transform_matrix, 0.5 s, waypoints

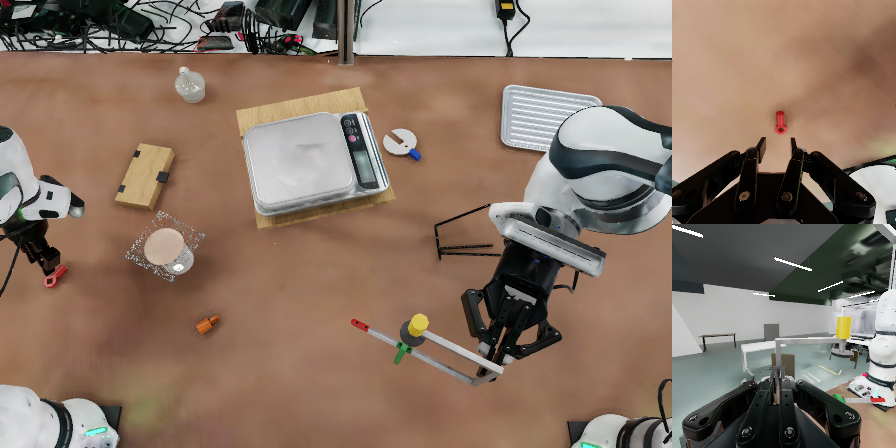R 92 -182 409, -90 45 0, 45 90 -1, 8. L 331 644 75, -30 20 -93, -55 -84 -1, 43. Camera 3 0 1023, 42 2 -91, 3 -100 -1
right matrix: 0.001 0.445 -0.895 0.092 0.006 0.895 0.445 -0.182 1.000 -0.006 -0.002 0.409; gripper: 0.008
left matrix: 0.784 -0.546 -0.296 0.331 -0.507 -0.838 0.203 0.644 -0.359 -0.009 -0.933 0.075; gripper: 0.043

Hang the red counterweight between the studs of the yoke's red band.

right matrix: 0.002 0.456 -0.890 0.091 0.010 0.890 0.456 -0.182 1.000 -0.010 -0.003 0.409; gripper: 0.000
left matrix: 0.792 -0.537 -0.290 0.325 -0.499 -0.843 0.199 0.647 -0.352 -0.013 -0.936 0.065; gripper: 0.042
